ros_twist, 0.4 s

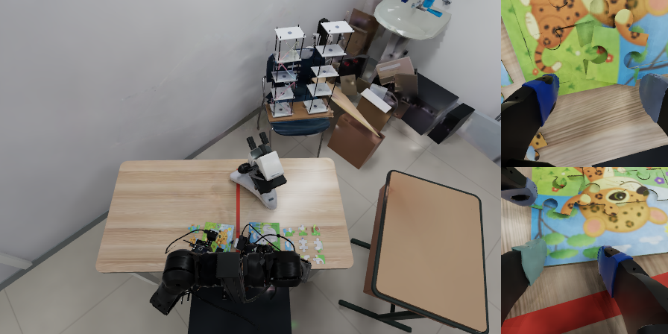R 179 41 15, 25 84 -49, 96 -28 1, 40. L 169 126 23, 31 -10 -94, -36 -93 -2, 60. Camera -155 -47 1329, 51 -1 -86, 0 -100 1

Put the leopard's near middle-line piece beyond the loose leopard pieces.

right_twist: {linear: {x: 0.001, y: -0.001, z: 0.000}, angular: {x: -0.01, y: 0.00, z: 0.00}}
right_gripper: {position: 0.040}
left_twist: {linear: {x: -0.003, y: 0.001, z: -0.003}, angular: {x: 0.01, y: -0.02, z: -0.01}}
left_gripper: {position: 0.059}
